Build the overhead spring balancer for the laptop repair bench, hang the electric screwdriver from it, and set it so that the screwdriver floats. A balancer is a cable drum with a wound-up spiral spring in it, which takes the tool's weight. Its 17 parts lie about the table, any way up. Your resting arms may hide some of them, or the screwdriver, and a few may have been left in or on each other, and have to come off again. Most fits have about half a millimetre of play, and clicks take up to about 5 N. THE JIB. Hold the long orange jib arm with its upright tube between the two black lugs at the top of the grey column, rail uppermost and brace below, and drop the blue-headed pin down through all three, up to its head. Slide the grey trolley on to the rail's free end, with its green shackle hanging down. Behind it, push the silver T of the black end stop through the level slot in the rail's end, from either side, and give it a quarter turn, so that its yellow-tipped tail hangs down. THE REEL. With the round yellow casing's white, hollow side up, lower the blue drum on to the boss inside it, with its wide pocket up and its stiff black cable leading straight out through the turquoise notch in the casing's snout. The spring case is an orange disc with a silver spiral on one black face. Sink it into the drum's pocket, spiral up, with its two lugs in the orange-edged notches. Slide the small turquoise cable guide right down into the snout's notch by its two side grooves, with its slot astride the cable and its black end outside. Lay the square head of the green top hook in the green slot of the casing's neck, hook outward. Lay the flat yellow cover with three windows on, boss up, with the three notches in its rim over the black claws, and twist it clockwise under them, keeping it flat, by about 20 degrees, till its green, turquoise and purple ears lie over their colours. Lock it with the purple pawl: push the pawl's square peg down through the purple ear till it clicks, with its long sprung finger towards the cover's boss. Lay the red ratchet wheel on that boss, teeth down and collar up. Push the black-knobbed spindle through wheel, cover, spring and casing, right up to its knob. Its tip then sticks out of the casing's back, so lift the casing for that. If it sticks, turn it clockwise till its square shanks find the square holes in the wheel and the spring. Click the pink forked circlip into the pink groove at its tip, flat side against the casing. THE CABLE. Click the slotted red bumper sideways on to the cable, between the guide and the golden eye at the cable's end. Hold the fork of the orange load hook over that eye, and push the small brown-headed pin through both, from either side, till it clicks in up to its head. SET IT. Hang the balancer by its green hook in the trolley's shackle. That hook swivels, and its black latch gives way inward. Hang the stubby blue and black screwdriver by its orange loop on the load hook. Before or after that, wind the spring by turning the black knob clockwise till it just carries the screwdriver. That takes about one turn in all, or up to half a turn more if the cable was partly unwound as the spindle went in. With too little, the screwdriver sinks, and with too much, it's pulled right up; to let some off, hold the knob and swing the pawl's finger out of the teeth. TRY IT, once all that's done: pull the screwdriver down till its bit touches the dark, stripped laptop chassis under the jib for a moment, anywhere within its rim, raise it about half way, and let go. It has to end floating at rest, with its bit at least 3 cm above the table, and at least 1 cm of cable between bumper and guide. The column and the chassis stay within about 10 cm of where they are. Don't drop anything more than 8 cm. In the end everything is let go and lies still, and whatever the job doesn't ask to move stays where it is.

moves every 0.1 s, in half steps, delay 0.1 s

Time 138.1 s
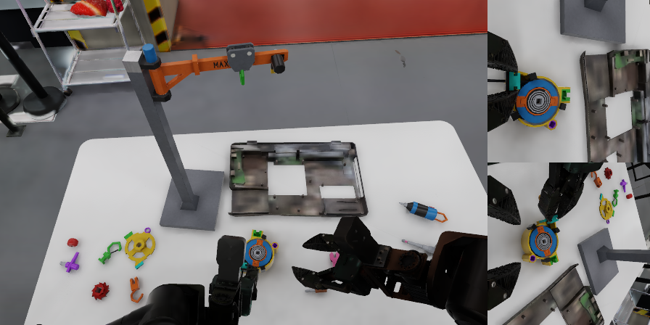C555 R519681313436567537551501586051e622611237 L488699314508579561599500487023e404641244

L502506494
L502508496
L500510496
L500510496
L498508494
L498508494
L498510494
L498510494
L498508494
L498508494
L498510494
L498510494
L498508494
L498508494
L498510494
L498510494
L498508494
L498506494
L498504492
L498504492
L496504492
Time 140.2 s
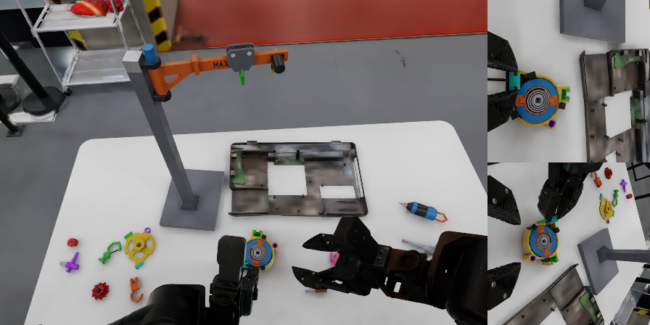C555 R519681313436567537551501586051e622611237 L489699314509579561599500487023e404642244

L496504492
L498504492
L498506494
L498506494
L498506494
L498506494
L498506494
L498506494
L498506494
L498506494
L498506494
L498506494
L498506494
L498506494
L498506494
L498506494
L498506494
L498506494
L496506494
L494504494
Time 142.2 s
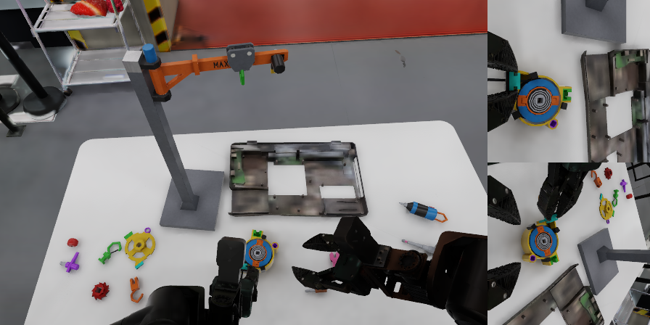C555 R519681313436567537551501586051e622611237 L489699314509579561599499487023e404642243

L498504492
L504500498
L502496502
L498496504
L498496504
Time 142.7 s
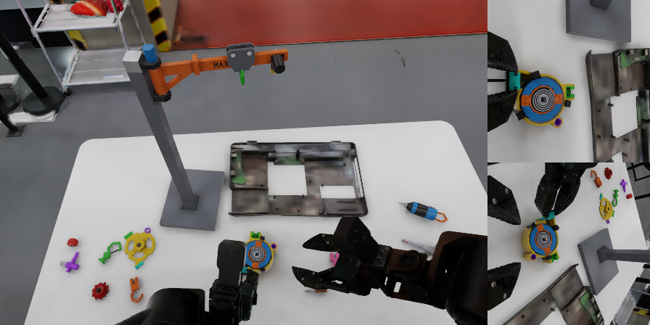C555 R519681313436567537551501586051e622611237 L488700312508580560599500486023e404642243

L500494504
L502494504
L502494504
L500496504
L500496504
L500496504
L500498504
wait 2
L500502502502498500490
L500506502500496500490
